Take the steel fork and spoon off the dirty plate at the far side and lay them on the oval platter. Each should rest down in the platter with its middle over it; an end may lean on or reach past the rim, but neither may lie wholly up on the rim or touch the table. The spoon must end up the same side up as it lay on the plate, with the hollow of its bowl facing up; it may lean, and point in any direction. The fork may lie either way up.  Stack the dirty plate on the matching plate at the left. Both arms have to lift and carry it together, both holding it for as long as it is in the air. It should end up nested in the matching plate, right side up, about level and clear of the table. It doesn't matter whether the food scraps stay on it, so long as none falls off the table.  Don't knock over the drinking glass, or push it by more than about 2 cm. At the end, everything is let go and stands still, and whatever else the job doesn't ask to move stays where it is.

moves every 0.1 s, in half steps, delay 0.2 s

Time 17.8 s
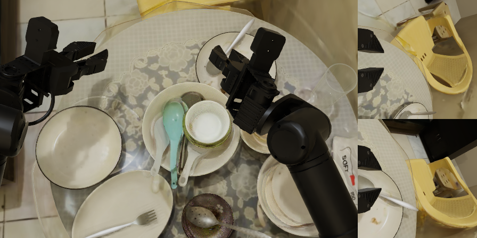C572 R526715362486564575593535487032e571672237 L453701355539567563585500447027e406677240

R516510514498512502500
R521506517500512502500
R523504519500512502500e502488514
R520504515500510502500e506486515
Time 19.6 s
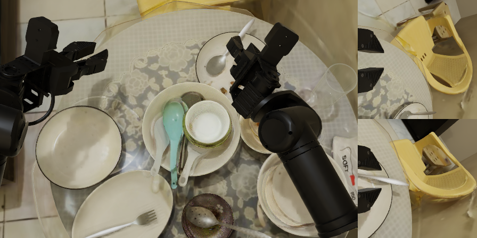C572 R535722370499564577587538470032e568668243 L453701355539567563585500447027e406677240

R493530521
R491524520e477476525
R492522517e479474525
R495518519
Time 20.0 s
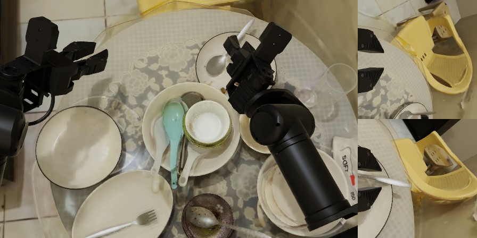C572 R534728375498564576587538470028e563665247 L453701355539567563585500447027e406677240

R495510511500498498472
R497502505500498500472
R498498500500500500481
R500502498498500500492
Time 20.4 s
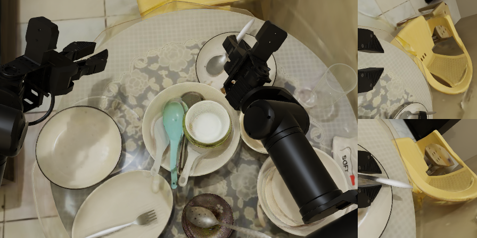C572 R533731378498564577588538471009e559661250 L453701355539567563585500447027e406677240

R498502498500500500492
R498502498500500500492
R498494498
R496486499
R493468495
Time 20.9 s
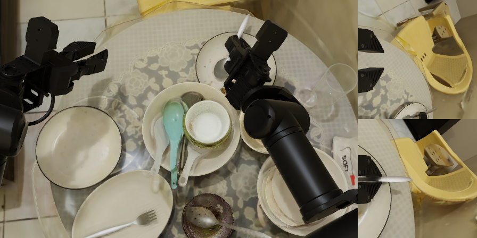C572 R534731377499564576588537470009e560661250 L453701355539567563585500447027e406677240

R493456491
R492440489
R490432487
R491456493e530496498
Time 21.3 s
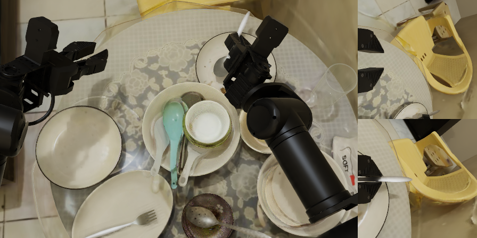C572 R533723375499565576588536470009e564662249 L453701355539567563585500447027e406677240

R496484499e516494502
hold
R498496500
R496496501
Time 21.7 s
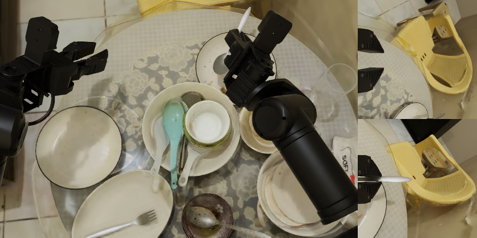C572 R532718374498565576588537470009e568662248 L453701355539567563585500447027e406677240

R496496501
R496496501
R496496501
R496496501
R496496501
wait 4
R483492492500490500492
R466482487502482498492
R453472481501474496492
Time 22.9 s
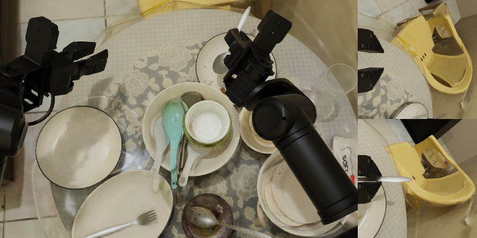C572 R530717374496565576589537473009e569662248 L453701355539567563585500447027e406677240

R442470474501470496492
R461476483504480497492
R461476483504478497492
R450474477501472496492
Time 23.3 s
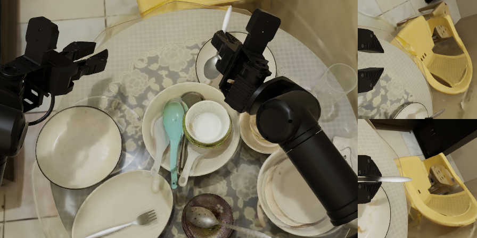C572 R520711370485563576593536489009e573661248 L453701355539567563585500447027e406677240

R457472482501476496492
R457474480501476496492
R449476471501470496492
R458478478504476497492
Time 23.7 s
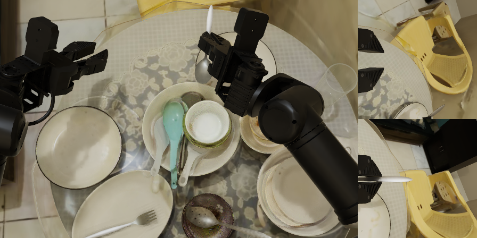C572 R511707365473564572594533506009e576659249 L453701355539567563585500447027e406677240

R463484471503476495492
R457490456501470494492
R465490467501478496492
R469494464502478498492
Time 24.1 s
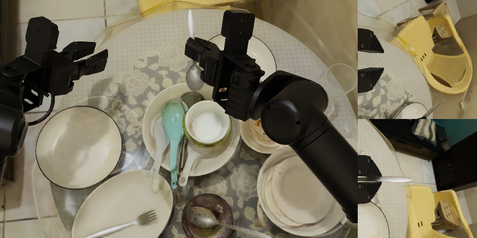C572 R501703358460564566592530526009e579657249 L453701355539567563585500447027e406677240

R462500447501472496492
R471502456503478495492
R469500456503476495492
R464502445501472496492
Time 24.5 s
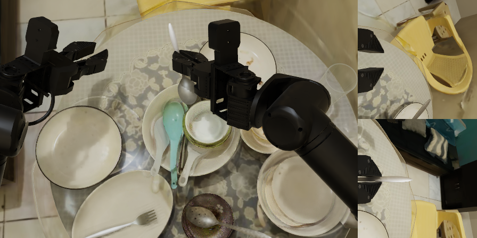C572 R494702350451563560587528541009e582655249 L453701355539567563585500447027e406677240

R471500456501476496492
R469500456501476496492
R466502448501472496492
R469500456501476496492
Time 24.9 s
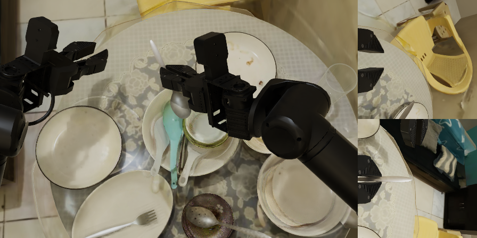C572 R488702340443564551579526556009e584654249 L453701355539567563585500447027e406677240

R471502456503476495492
R464500447503472495492
R469502454501478496492
R469500456501476496492
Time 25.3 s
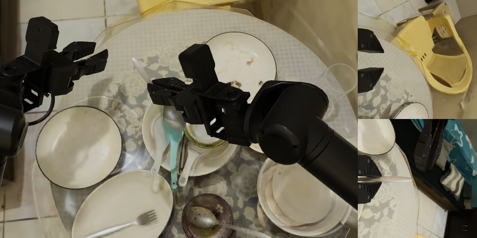C572 R480702330436565540567523571009e585652250 L453701355539567563585500447027e406677240

R462500447501470496492
R467500454501476496492e491500505
R467500454503476495492e488502504
R460498447502472498492
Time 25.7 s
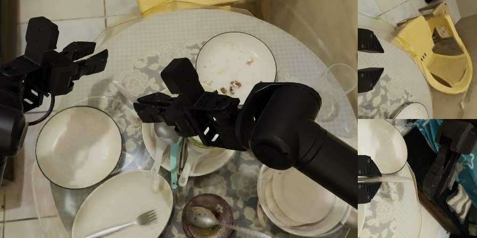C572 R474703320432567529554520582009e584650251 L453701355539567563585500447027e406677240

R465498455502478498492
R467500454501476496492
R462500445501470496492
R467498456504476497492
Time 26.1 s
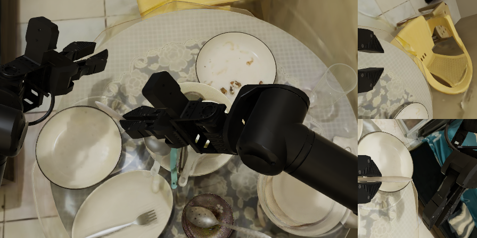C572 R467703310429568517539518590009e582649253 L453701355539567563585500447027e406677240

R469502454503476495492
R466506444501472496492
R469502454502476498492
R479514454503476495492
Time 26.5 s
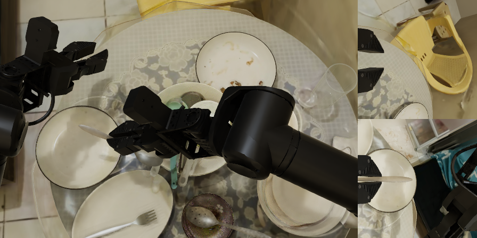C572 R460703300428570504522516596009e579646256 L453701355539567563585500447027e406677240

R480524444503468495492
R484518456502476498492
R495528462501480496492
R502540455501474496492
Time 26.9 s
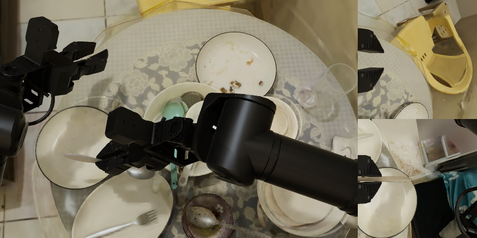C572 R456706290430571493504514599009e576645257 L453701355539567563585500447027e406677240

R502538459501478496492
R504540461501478496492
R503544453501472496492
R504540459501476496492
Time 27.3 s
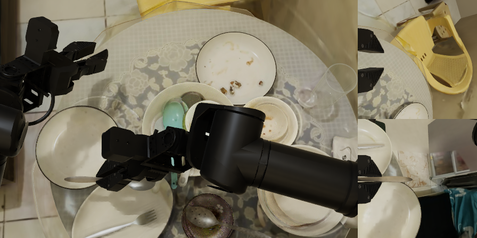C572 R456713282434573482487513598009e574645258 L453701355539567563585500447027e406677240

R503542465501480496492e485516496
R502544469501480496492e485520494
R501546464499482496492
R501528480500492498492
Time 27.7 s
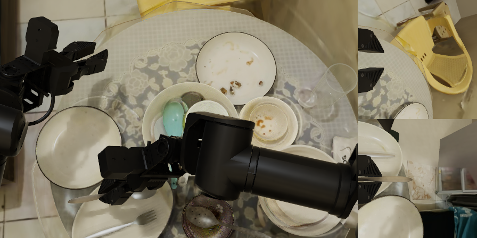C572 R457721274440575472471512595009e572646258 L453701355539567563585500447027e406677240

R501524490500496500492
R501526494
R503530492500496498492
R501526492
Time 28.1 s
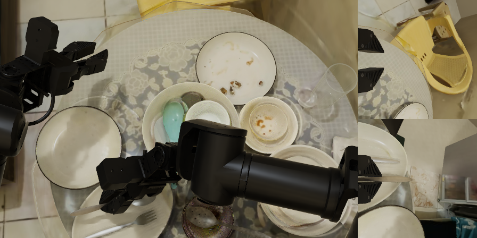C572 R457725271442575470467512594009e570648257 L453701355539567563585500447027e406677240

R499520494
R501518496
R499516496500498500492
R499518496
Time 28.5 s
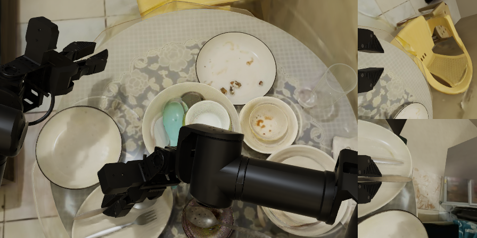C572 R457730270443576469465512593009e569650256 L453701355539567563585500447027e406677240

R499516496498498500492
R502512498
R502506500
hold
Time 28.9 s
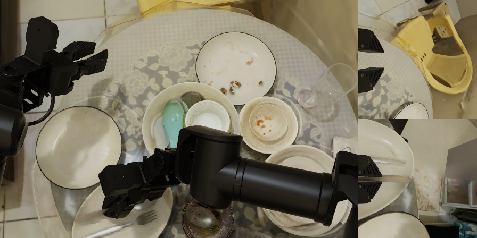C572 R457732270443576468464512593009e568651256 L453701355539567563585500447027e406677240

hold
hold
R500502498500500498516
R500502498500500498516
R500500500500500500513
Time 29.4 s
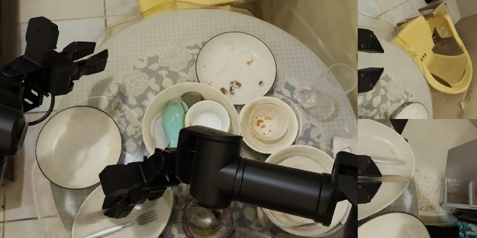C572 R457733269443576468464512593010e568651256 L453701355539567563585500447027e406677240

R500500500500500500506
hold
hold
hold
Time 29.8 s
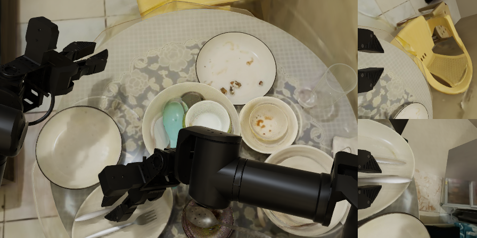C572 R457733269443576468464512593023e568651256 L453701355539567563585500447027e406677240

hold
R501482504
R501464506
R497442523502508502500
R496432541503516504500
R497450533503510504500
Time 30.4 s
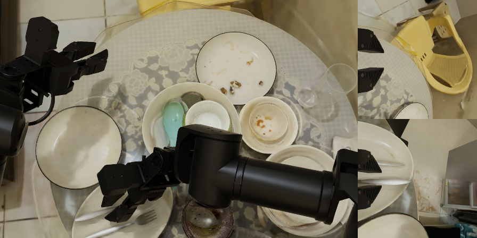C572 R457728270443576469466513593023e569649257 L453701355539567563585500447027e406677240

R498458541502514502506
R497454551502522502506
R497446561505524503505
R497448561505522503506e508500499
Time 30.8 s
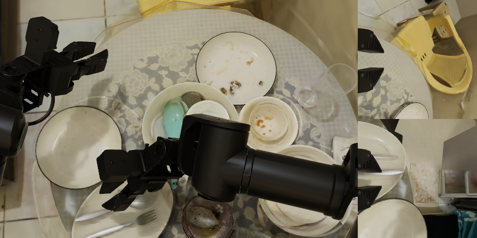C572 R457719278439576476477512597027e571646258 L453701355539567563585500447027e406677240

R497450563503524504505e504502497
R495448563503526506500 Le490492503
R505454564503528504505 Le490492503
R516458566503528504500 L496502503
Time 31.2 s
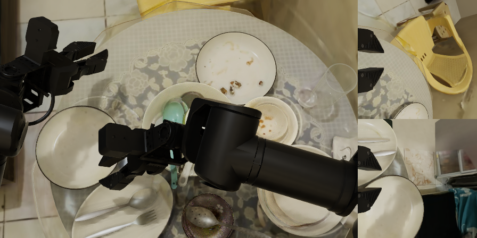C572 R457710290435576489494509599032e573645258 L453701355540566563585500447027e406677240

R516466558503524504500
R528476557503526504500
R538482555501528504500
R544486554501526504500
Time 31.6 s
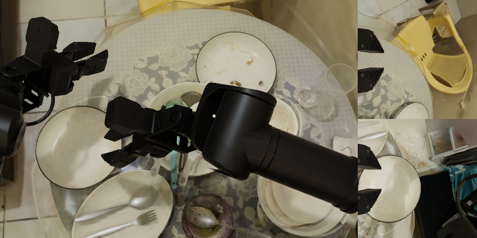C572 R461704302433575503512507599036e575645257 L453701355539567563585500447027e405676240

R546490550503524504500
R552494549503524504500
R556496551500526502500
R535496531500516502500
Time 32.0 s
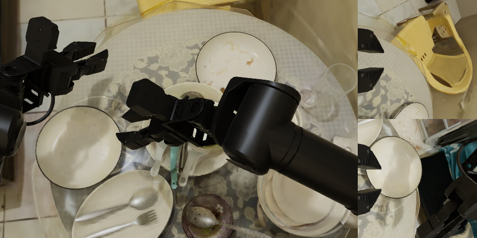C572 R470703312434573516530507595036e580647255 L453701355539567563585500447027e405676240

R533494532503516504500
R545496544503522504500
R556496553503526504500
R533494534500516502500
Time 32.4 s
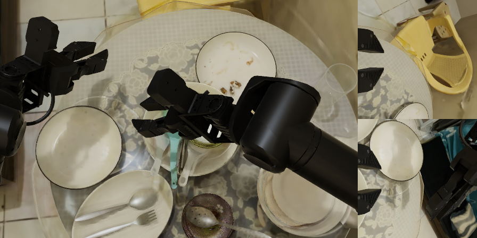C572 R477703319436573524541506591036e583649252 L453701355539567563585500447027e405676240

R535496533500516502500e504516487
R547494546502522502500e506520485 Le490492503
R556498553503528504500 Le490492503
R535498531501516504500
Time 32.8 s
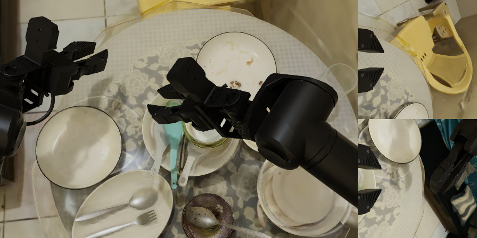C572 R486703326439572533553505585036e586651250 L453701355540567563585500447027e405676240

R537498531500516502500 L514502500495498497500
R547494546502522502500 L527504502491496493500
R560496554503528504500 L537504505491496491500
R537498533501516504500 L523502503495496495500
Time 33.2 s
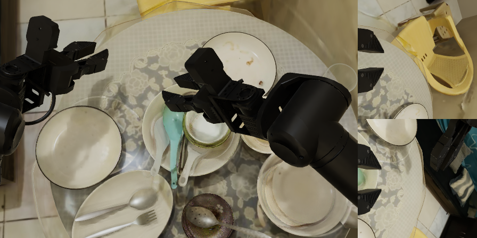C572 R494703334443571542564505577036e587653247 L454701355539567563585498448027e405675241

R537500531500516502500 L531504502491494491500
R549496545502522502500 L545508504486492488500
R558496554503528504500 L556504508486490486500
R535496533501516504500 L533502505491494491500
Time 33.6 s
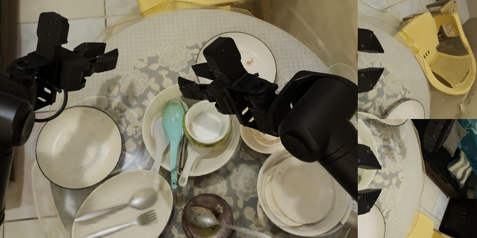C572 R504703343451570552575505566036e588655246 L461703356541570559587489453027e413677245

R533498530501516504500 L535502505490494489500
R548498542503524504500 L546506508484490486500
R559500548503526504500 L562506507482488484500e561494528
R560508540501526504500 L558506510484488484500e556492526
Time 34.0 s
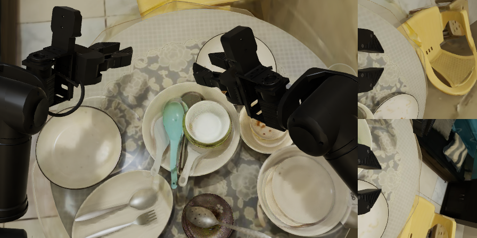C572 R513703351458568559584505554036e588656245 L469704357543572555589478459027e423677250

R565512533503528504500 L556512510484488484500
R560516526503526504500e493526481 L557512506484490484500
R563524515500526502500e495530477 L555516506484490484500
R566528509501528504500 L550522507484488486500
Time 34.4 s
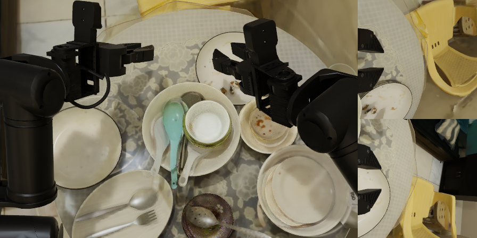C572 R526705357468567567592505538036e587659242 L481706359546573550589465470027e436676254

R567532504501526504500 L553526504484490486500e534490511
R569536502501526504500 L551530505484490486500e520490509
R571534502503526504500 L541540506484490488500
R565534501500524502500 L545536504486492488500
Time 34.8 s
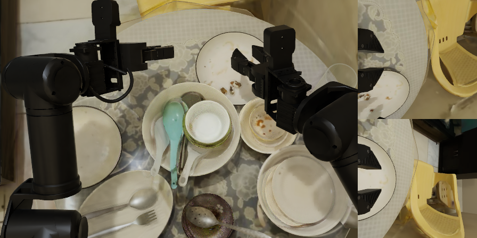C572 R538711359480565573598507521036e587664237 L491712361548575546587455482027e444674256

R546524499500518500500 L531524502491494491500
R537514503502514502500 L524522501493496495500
R533514501502512502500 L526520500493496495500
R536516501500512502500 L526520498493496495500
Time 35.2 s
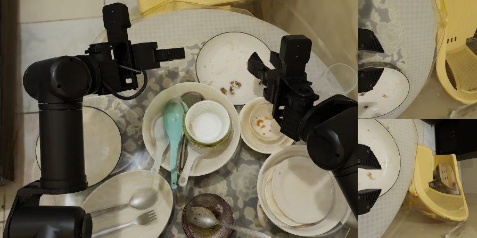C572 R547716359488565575599507509036e588667234 L496717361551575543585449489027e446673257

R531512502500512502500 L522516499493498495500
R527508502500510502500 L518514499495498495500
R518508501500508502500 L516508502e484496504
R518506501500506500500 L514510498497500496500e480498505
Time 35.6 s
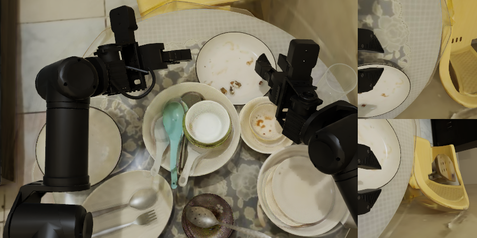C572 R553719359493564576600508502036e588669232 L501720362552574542583445494027e446672258

R518506501500506500500 L506520497496500501500
R521504503502508502500 L510512499496498499500
R519504503502506502500 L512504500
R510504501 L510502501e486496504
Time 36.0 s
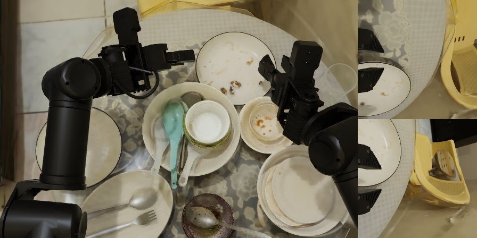C572 R556720359496564577600509498036e587669231 L503723362553575541583444496027e443672259

R506500501 L504500501e484498504
R506498501 L496506499
R507498503
R507498503
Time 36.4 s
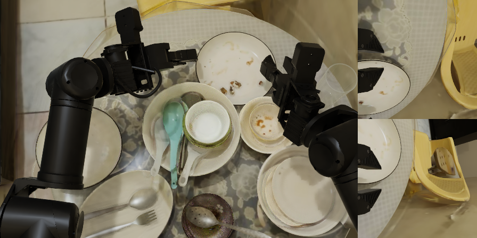C572 R556721359497564577600509497036e587670231 L504723362553574541582443496027e443671259

R507496503
R505496503
R505496503
R507498503
R507498503
R504496501
R504496501
R505496503
R505496503
R505496503
R504496501
R504496501
R504498501
R502498502
R502498502
R504498501
R504498501
R502498502
R502498502
R504498501
R500516500 L510512501
R498534498 L522524501
R495548495 L530532498
R493548495 L528532498
R495534497 L518524497e487494508
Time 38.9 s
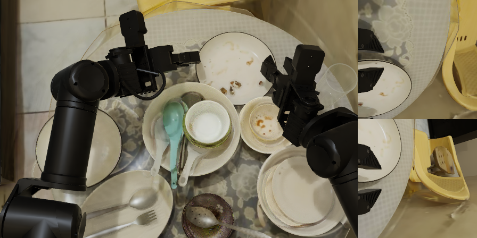C572 R557725359497563577600509496036e586671230 L507727362553574540582443496027e443671260

R495524497 L514516498e481492509
R498514498 L494516501
R498508498 L498508500
R498504498498500500464 L496502503500500500473
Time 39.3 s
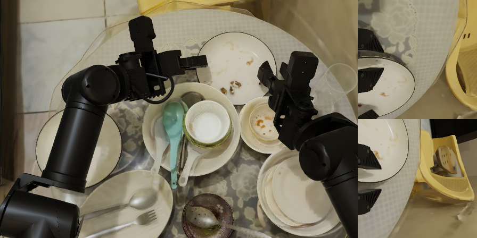C572 R556730359497564577600509496036e585672230 L511730361554574540582443496027e443670260

R498504498500500500464 L496500503500500500473
R498502498500500500474 L496500503500498500482
R498502498500500500488
R498502498500500500488 Le493496505
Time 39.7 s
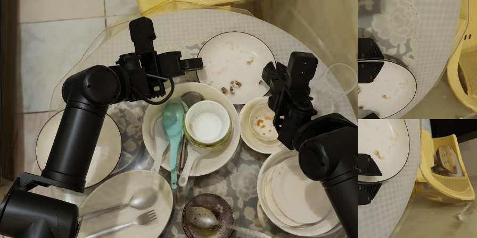C572 R556730359497564577600509496013e584672230 L510731361553575540582443496005e442670260

R498502498498500500488 L501498504e493494505
R500498502 L503492510
R501492508 L506486515
R506482513 L509474521
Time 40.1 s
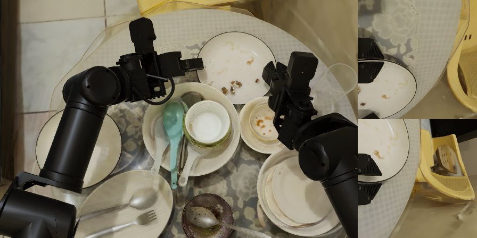C572 R556730359498564577600509496013e584671231 L510731361553575540582443497005e442670261

R509470519 L512464525
R509452521 L512444527e496470525
R507440519 L512432525e492470525
R505430518 L510424525
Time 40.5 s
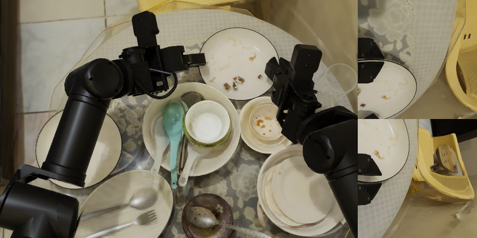C572 R558726362498565576600509496013e585669233 L512726364553575539582443498005e443666264

R504424516 L509418523
R502448512 L507442519
R499474508 L504468516
R498496500 L501488508
